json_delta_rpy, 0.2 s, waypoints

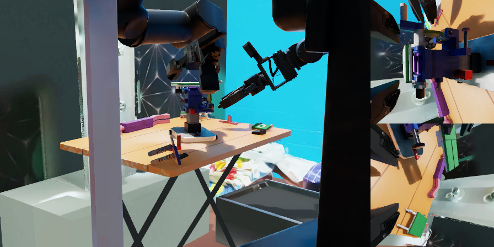R 441 -145 66, 58 62 -53, 71 -70 -4, 77. L 428 -12 164, 79 -31 -53, 37 93 2, 76. Camera -696 858 311, 78 -60 -20, -61 -79 0

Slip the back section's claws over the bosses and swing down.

{"right": {"position": {"x": 13.7, "y": -6.0, "z": 4.8}, "rotation": {"roll": -0.6, "pitch": 0.9, "yaw": -8.0}}, "left": {"rotation": {"roll": -0.1, "pitch": 0.0, "yaw": 0.0}}}
